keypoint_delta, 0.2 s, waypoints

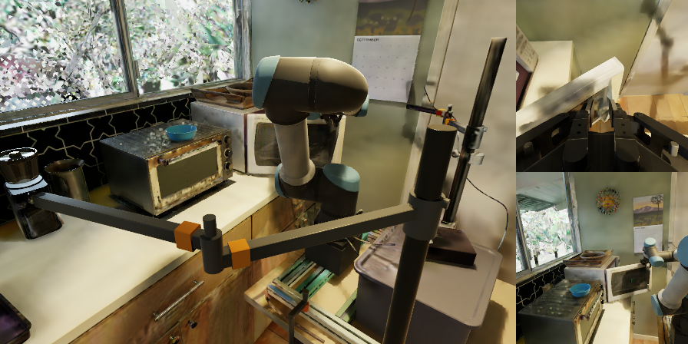R 314 356 1263, 41 77 49, 77 0 -64, 22. Camera 642, 0 42 91, 100 0 0

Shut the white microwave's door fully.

R505499514497499502492499510
